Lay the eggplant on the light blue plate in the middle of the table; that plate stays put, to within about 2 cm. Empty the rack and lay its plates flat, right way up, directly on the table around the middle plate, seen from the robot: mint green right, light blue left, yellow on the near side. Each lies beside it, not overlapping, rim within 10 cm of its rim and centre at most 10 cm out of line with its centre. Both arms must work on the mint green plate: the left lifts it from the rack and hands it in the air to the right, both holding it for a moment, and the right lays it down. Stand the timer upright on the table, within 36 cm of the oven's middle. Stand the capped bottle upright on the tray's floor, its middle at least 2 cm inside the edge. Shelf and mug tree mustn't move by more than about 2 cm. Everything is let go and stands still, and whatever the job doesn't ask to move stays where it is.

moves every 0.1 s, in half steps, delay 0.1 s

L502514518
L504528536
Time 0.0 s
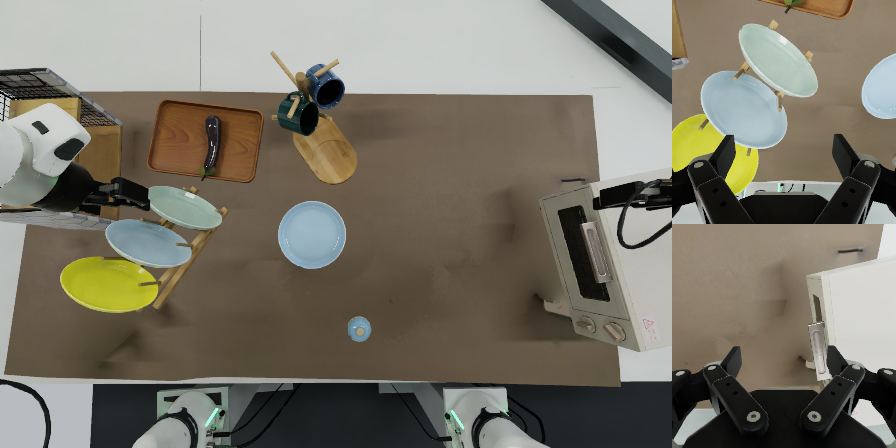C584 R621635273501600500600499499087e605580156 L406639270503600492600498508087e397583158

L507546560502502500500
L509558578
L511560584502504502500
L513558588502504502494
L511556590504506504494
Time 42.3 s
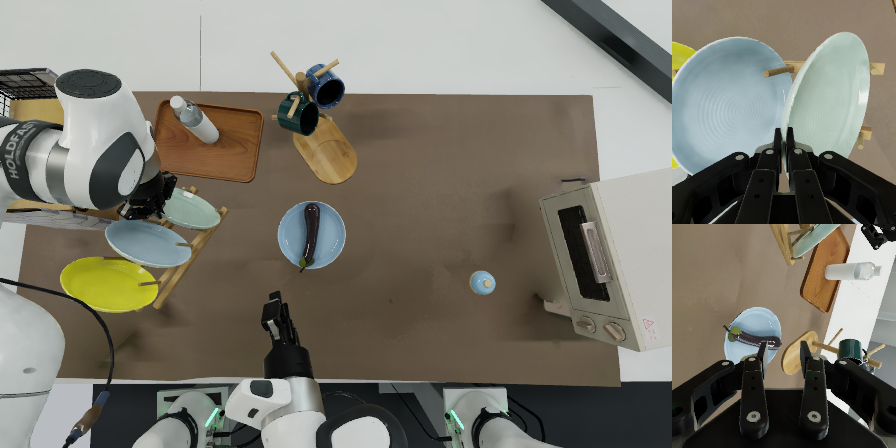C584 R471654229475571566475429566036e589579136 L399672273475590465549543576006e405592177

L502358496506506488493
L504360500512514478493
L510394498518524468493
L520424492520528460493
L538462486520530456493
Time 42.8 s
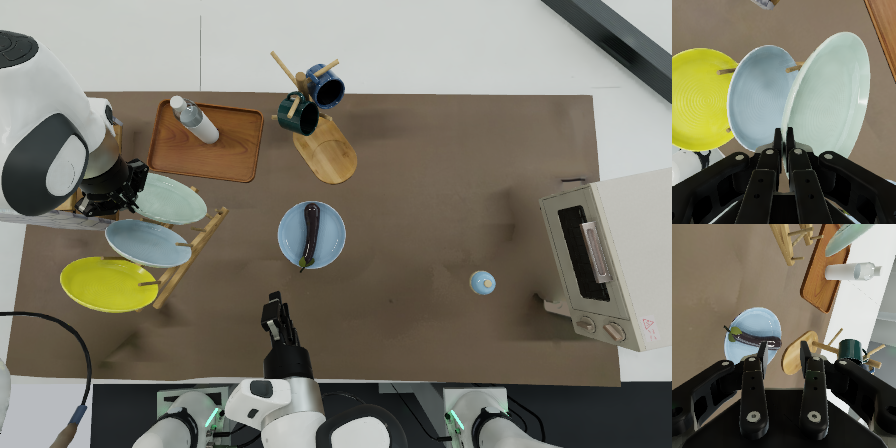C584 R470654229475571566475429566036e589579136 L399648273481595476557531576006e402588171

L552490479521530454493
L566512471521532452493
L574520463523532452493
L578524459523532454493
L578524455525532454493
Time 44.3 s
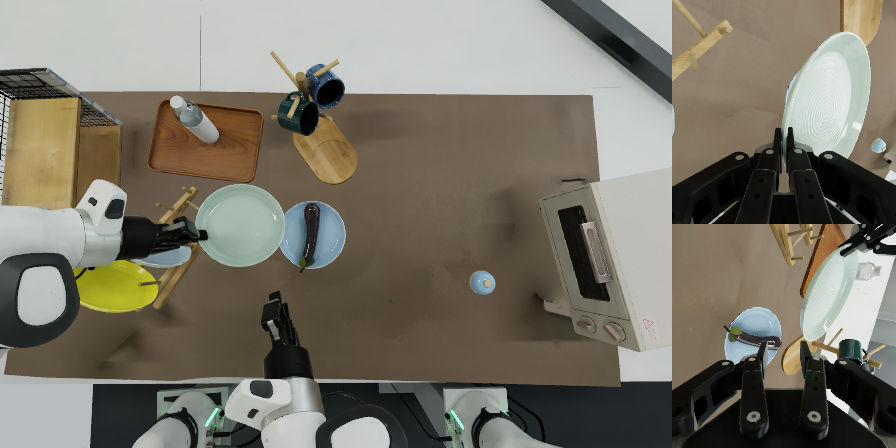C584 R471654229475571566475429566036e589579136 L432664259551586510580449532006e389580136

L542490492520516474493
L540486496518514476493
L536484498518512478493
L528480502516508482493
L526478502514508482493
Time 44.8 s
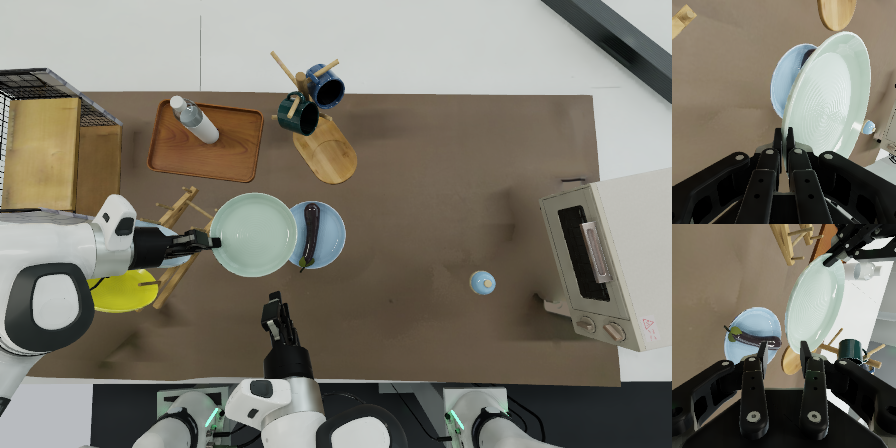C584 R471654229475571566475429566036e589579136 L437667257559580512577440523006e388580134

L526476502514508482493
L526478502514508480493
L528478504516508480493
L522478506514506484493
L518474508512504488493
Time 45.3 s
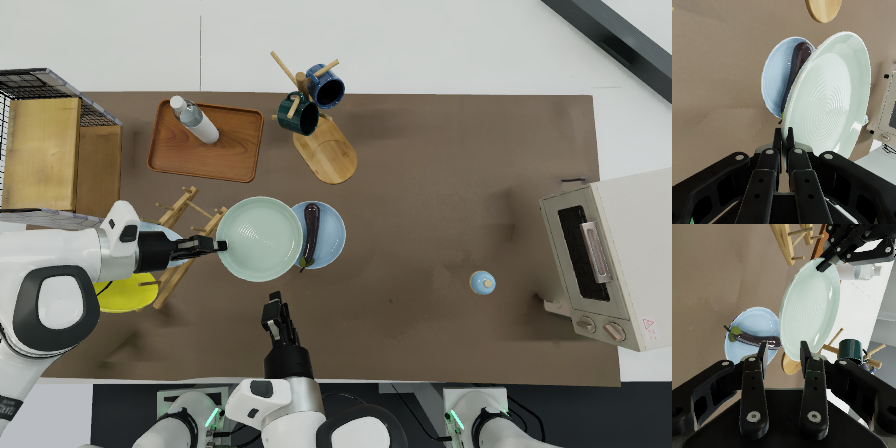C584 R471654229475571566475429566036e589579136 L440668255565575512573434518006e387580134

L514470510510502490493
L514466512510502490493
L514466512510502490493
L514466512510502490493
L510472510508502492493
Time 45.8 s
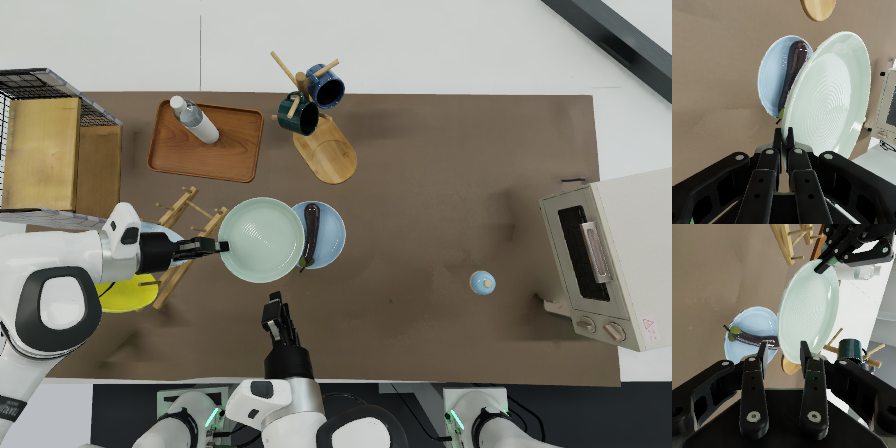C584 R471654229475571566475429566036e589579136 L441667255567573513572432515006e387580134

L506480508506500494493
L502490506
L500496504
hold
hold
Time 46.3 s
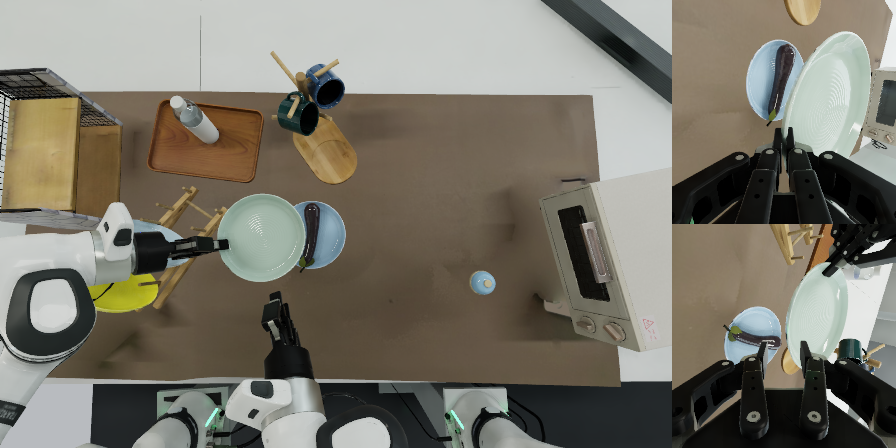C584 R471654229475571566475429566036e588580137 L442664256569571515570430513006e386580133

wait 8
R492512514
R486522530
R479536546
R471552560
R463558564494498500500
R457558564492498500500
R455548559492498502500
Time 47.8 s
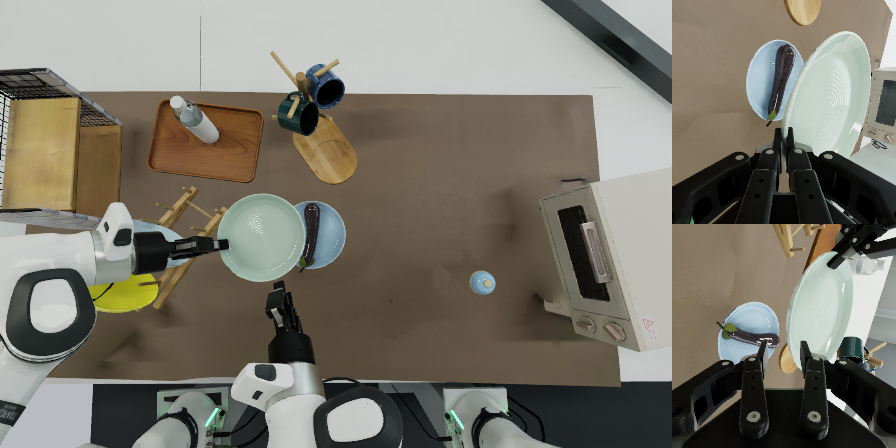C584 R471660235477570568474428565036e587580143 L442664256569571515570430513006e386580133

R457540550494498504500
R464526538
R470514528
R474506522
R478502518
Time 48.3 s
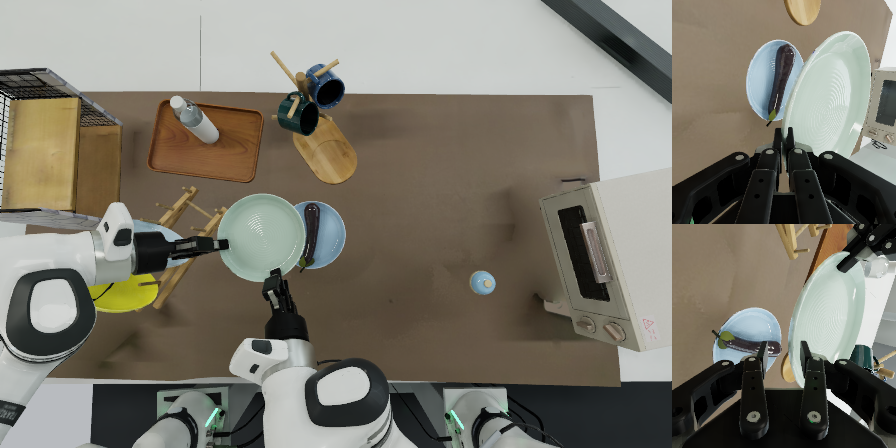C584 R468665240476571566474429566036e584581151 L442664256569571515570430513006e386580133

R478502518
R480504518
R482506516498500502463
R486506512498500500463
R490506506498500500465
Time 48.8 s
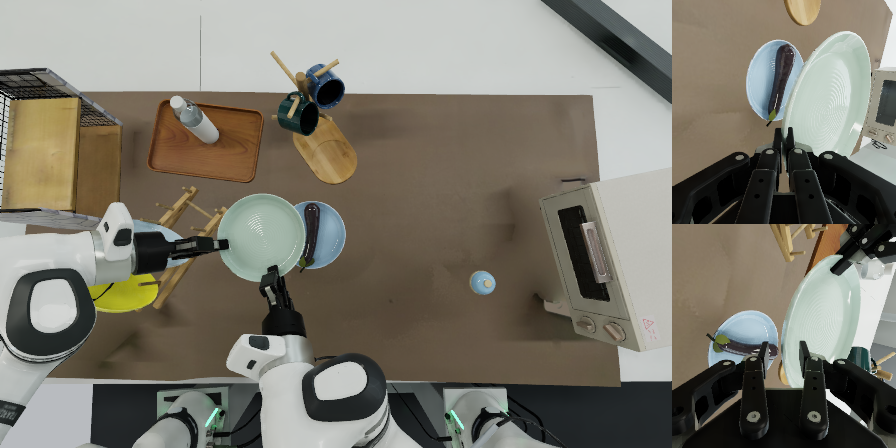C584 R466665242475571566475429566018e583582153 L442664256569571515570430513006e386580133

R494502500498500500482
R498498496500500500493
R498496496500500500493
R500496496500500500493
R500496496
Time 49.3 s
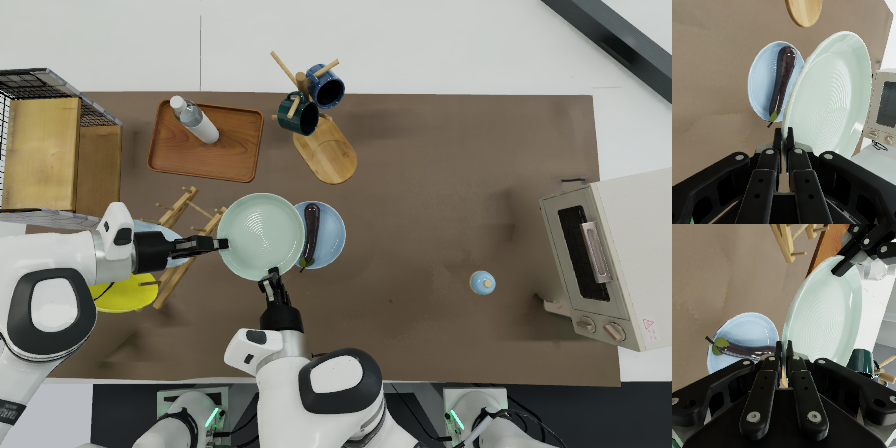C584 R466666242476571566475430567006e583583155 L441665256569571515570430513006e386580133

R500496496
R500496496
R500496496
R500496496
R500496496
R500496496
R500498496
R500498496 L504500498498502500529
R500498496 L504500498498502500529
R500498496 L504500498498502500529
L498502504500500502519
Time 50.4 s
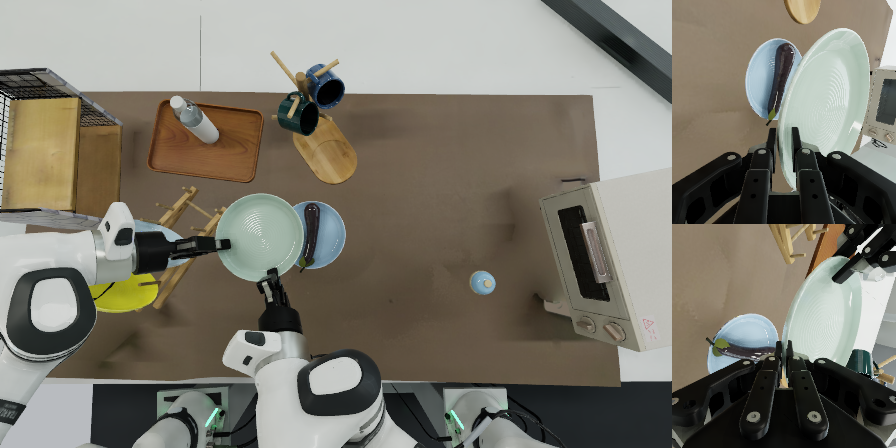C584 R465665242475571566475430567006e582583155 L442664255569571514570429513023e386580133

R508502504 L476488502500498502507
R510502506 L456470498
R510502506 L432454495496494508500
R510502506 L412444491490490516500
R508502504 L410444487488486518500
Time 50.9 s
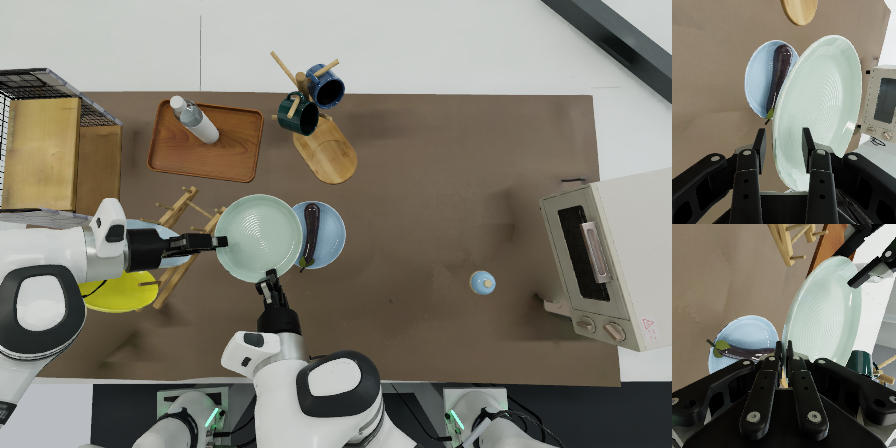C584 R465665242475571566475430567006e582583155 L439661257568572513570430513036e386580133

R526508504500502498493 L414448485484482526500
R544516504500506498493 L418458485480478534500
R570524505502508498493 L426468487478476536500
R590528505502510500493 L434474489478476536500
R594526505502512502493 L440482491482478532500
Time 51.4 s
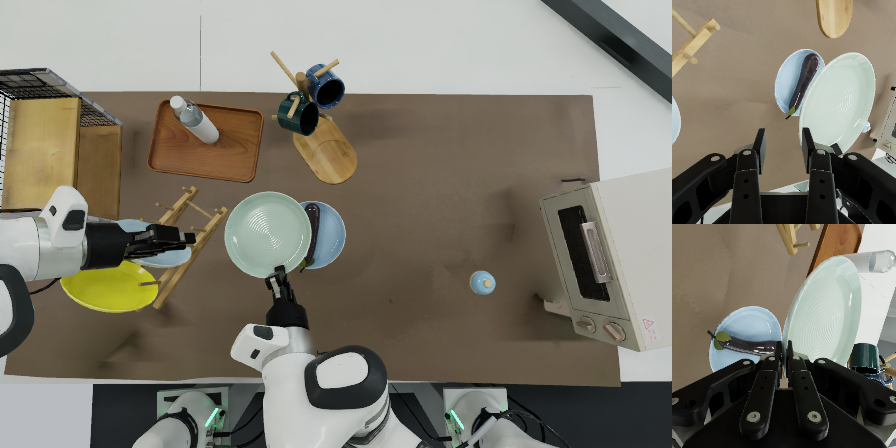C584 R471668244478572566476431568006e584582153 L425653257553584510579447530036e387580130

R598526503504514502493 L438488495482478532500
R600526503504516502493 L436492497482478532500
R596526501504514502493 L436494501482478534500
R596530503504514502493 L436494505480478534500
R596532505506514502493 L434496507480478534500
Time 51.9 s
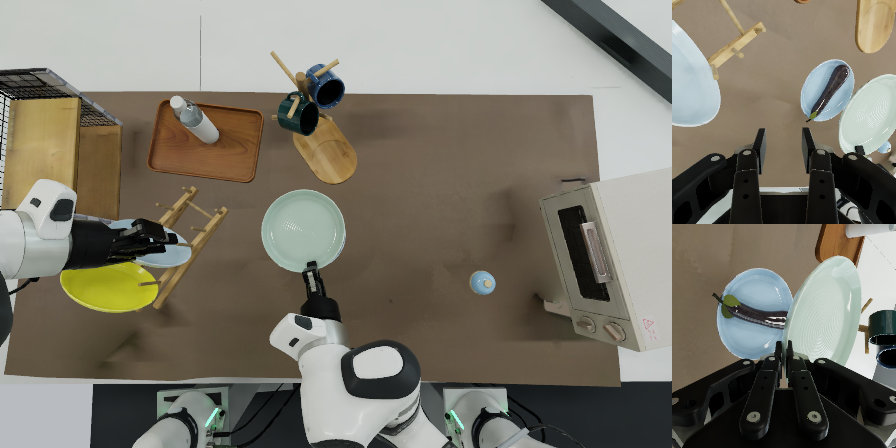C584 R488675246484573567483431571006e587580147 L418650256537593506583464543036e389580131

R594532505506512502493 L434496509480478534500
R592534503506512502493 L432496511480478536500
R592534505506512502493 L432496511480478536500
R590532503506512502493 L434496511480478534500
R588534503506512502493 L434496511480478534500
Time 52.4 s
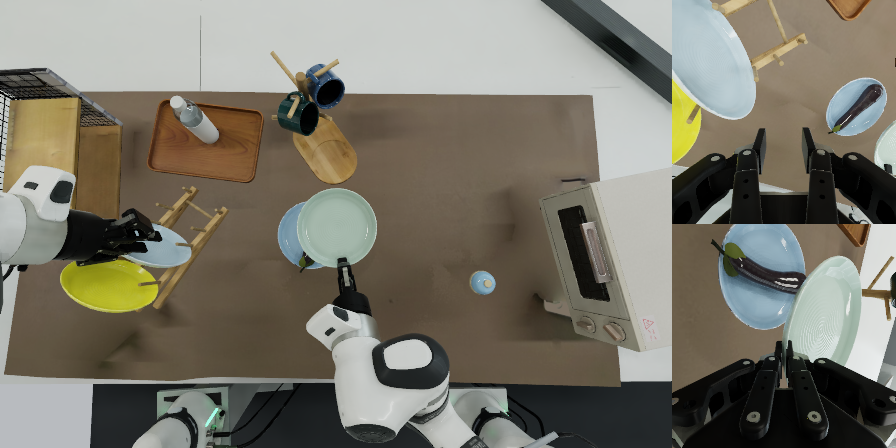C584 R503681248489572568488431571006e589580143 L410650256522598498582482554036e391580137

R588534503506512502493 L430496509480478536500
R586534503504512502493 L432496509482478536500
R584538503504510502493 L432496509482478536500
R582542503504510500493 L434496507482478536500
R578544503504510502493 L434496507482478536500
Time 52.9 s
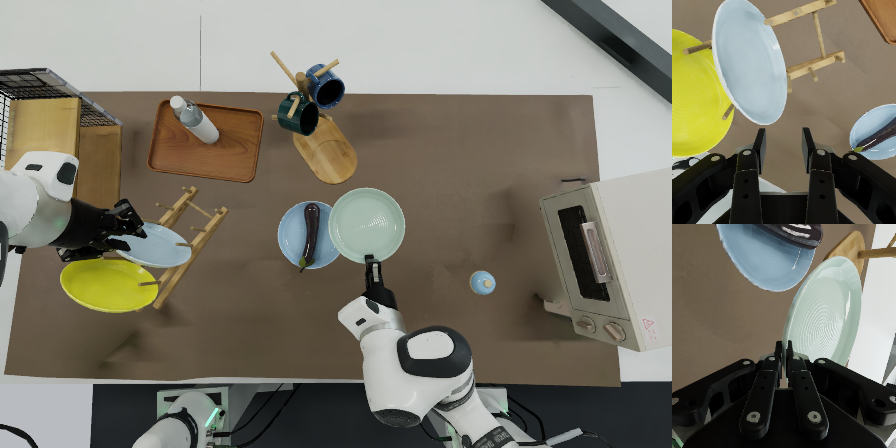C584 R521690251496572569495431572006e591579142 L402650257504599487576506564036e394580146

R568552501504512502493 L436500505482478536500
R554556501504510502493 L440502505482478536500
R540558502502508502493 L444502503484478534500
R524548502502506500493 L452500505488482528500
R514548504 L458504500490484526500
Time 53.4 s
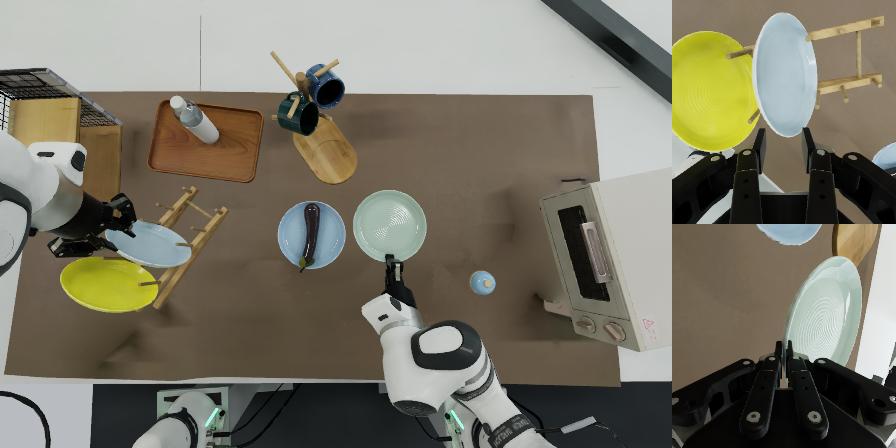C584 R532698251500571571500429571006e591579144 L396651257491597476568524570036e396582153

R508544506500504500493 L460506496490486526500
R506544506 L462508494490486526500
R506540506500504502493 L464506494492486524500
R504536508 L466504496494488522500
R500528508 L468498498496490518500
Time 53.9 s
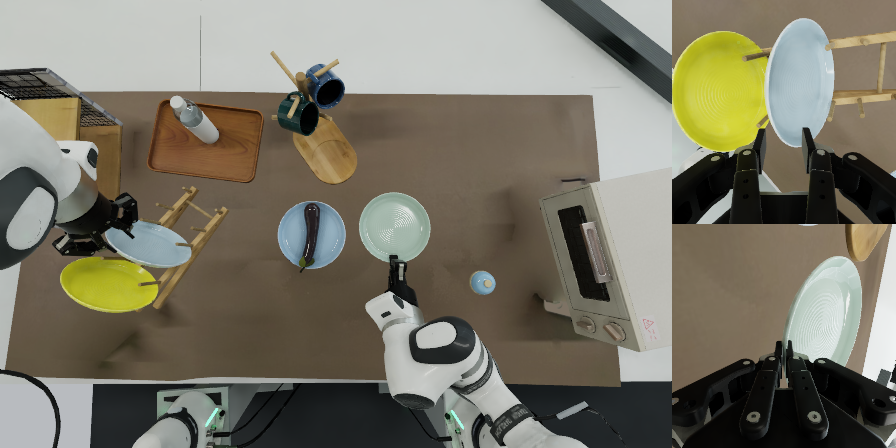C584 R536704251503571570503430571006e591580148 L393655256482593468560536572036e398583158

R496520508 L468500496496490520500
R492514508 L468502494494490520500
R490510508 L470506492494488522500
R490510508 L470506494494490522500
R490510508 L472500498496492518500
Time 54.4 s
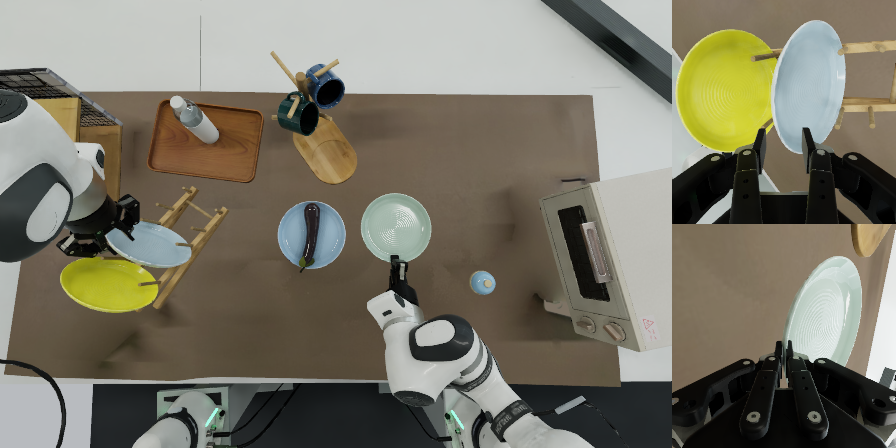C584 R537706251503571570503430571006e590580150 L392657255478591464555542572036e398584161

R490510508 L474496500498494516500
R490506506 L474490500500496512500
R490504506 L476488500502496512500
R492500504 L476488500502496512500
R494498502 L476490498502496512500
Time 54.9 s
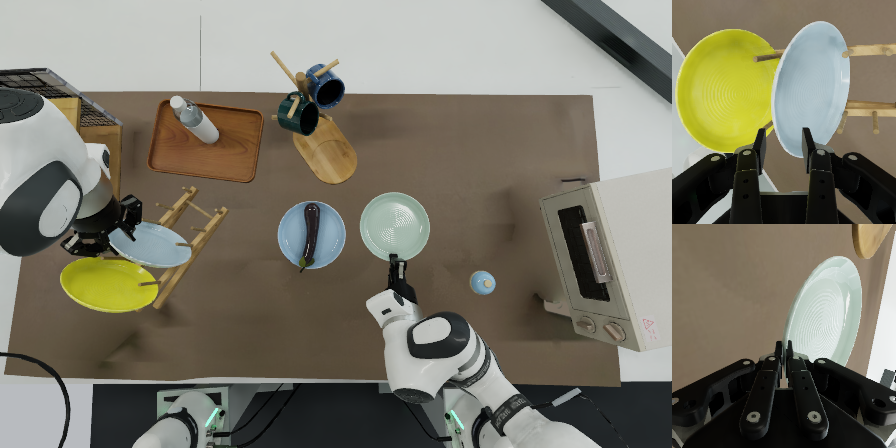C584 R536707252503571570503430571006e590580152 L391657255476590463553544573036e399584162

L480492498502496510500
L488494498
R502498498 L494496498
R504498498
R504498498
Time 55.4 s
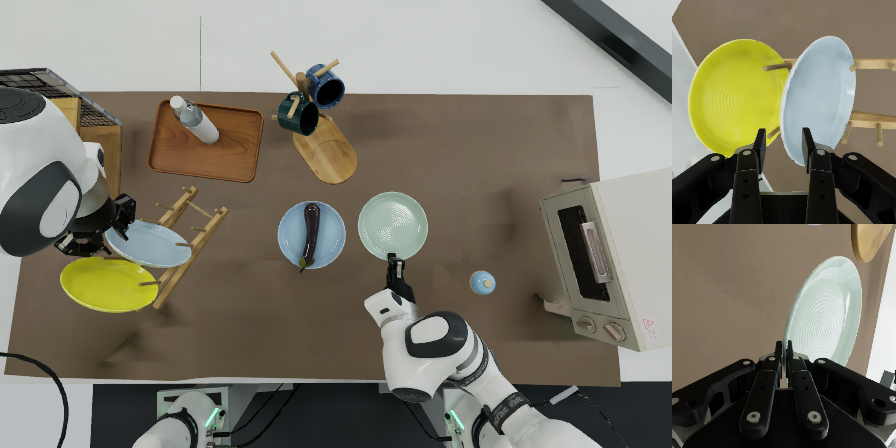C584 R535707252502571570503430571006e590581152 L389656255473589463549546574036e399584162

R504498498
R504498498
R504498498
R504498498
R504508496 L494514492
R504518496502502500493 L488530486
R504528496 L484546480
R504538494 L480560476
R504544494500502500493 L482558476
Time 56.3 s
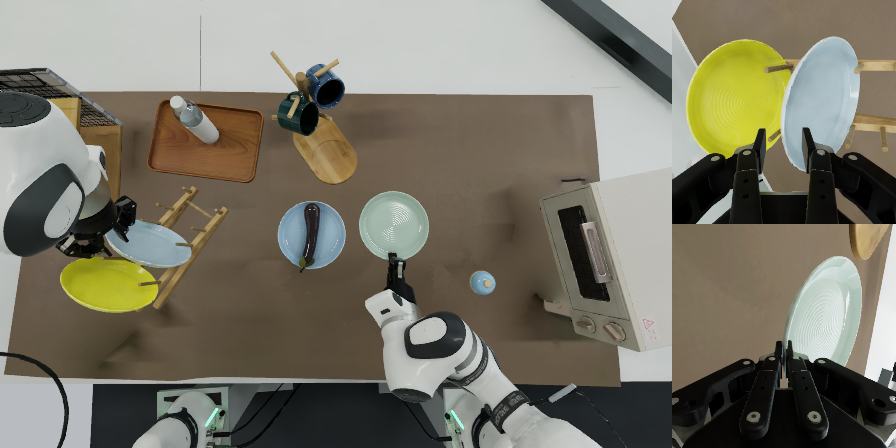C584 R535708252503570572504428569006e590581153 L387659254473588462549547573036e399584162

R502544496 L484548476
R500534496 L490530482
R498522496 L494516488
R496510500500500500514 L496508492
R494502504500500500513 L498506494
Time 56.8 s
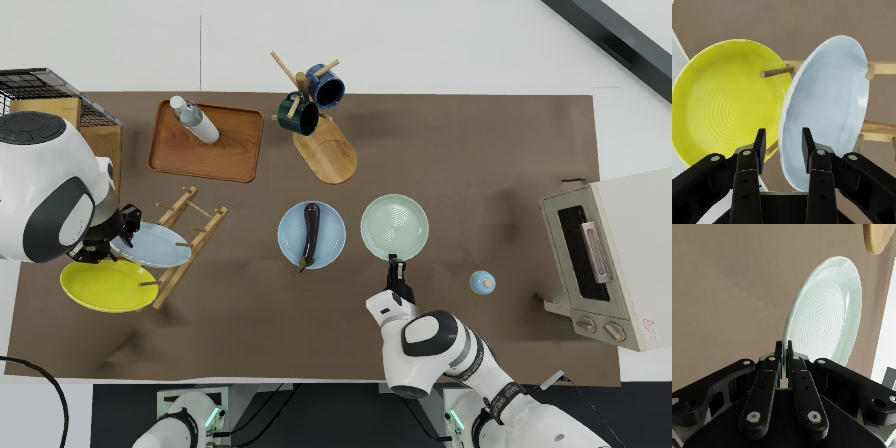C584 R537713252504570572505428569006e589582157 L385666252473588461549548573036e398584160

R494500506500500500520 L498508494504500498464
R494498508500498500510 L498508494504500498464
R494486488500498500507 L498506496502498498464
R496474468 L498502498502498498479
R495450452496498498500 L500502500500498498493
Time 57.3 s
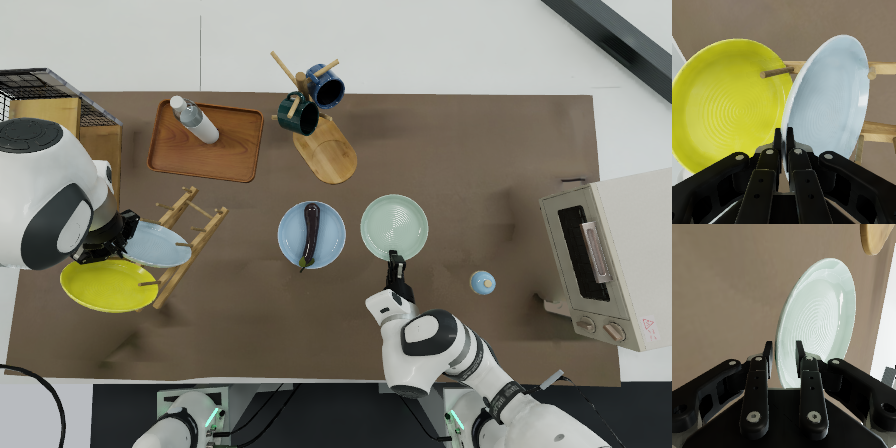C584 R536712252503569572505428569027e590581156 L385666251473589463549546574006e398583159

R499426438492500498500 L502502500500500498493
R505428444496498496500 L502502502500500498493
R520398460488498498500 L502476500
R530376472478498498500 L500450498
R554360491468496500500e572496359 L500404496
